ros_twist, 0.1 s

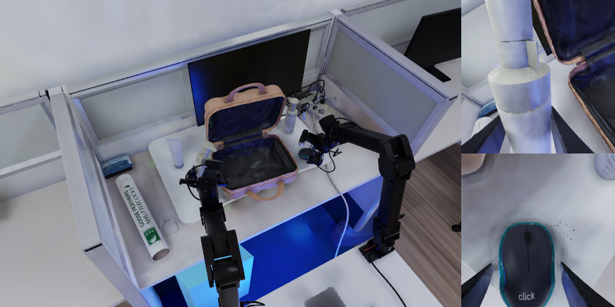R 437 -292 18, 37 20 -91, 63 -77 9, 78. L 488 199 146, 97 -18 -19, -24 -90 -37, 48. Camera -192 401 1092, 57 -28 -77, -44 -90 0

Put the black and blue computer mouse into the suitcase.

right_twist: {linear: {x: -0.001, y: -0.001, z: -0.008}, angular: {x: 0.00, y: 0.03, z: -0.01}}
right_gripper: {position: 0.061}
left_twist: {linear: {x: 0.023, y: -0.132, z: 0.040}, angular: {x: 0.62, y: 0.20, z: -0.31}}
left_gripper: {position: 0.004}
